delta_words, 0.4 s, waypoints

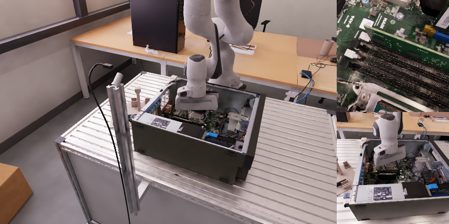R 133 653 872, 4 98 -18, -100 5 5, 76. Camera 702, 0 59 81, 100 0 0

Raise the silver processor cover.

R right 1 down 7 tipaway 0 open 2
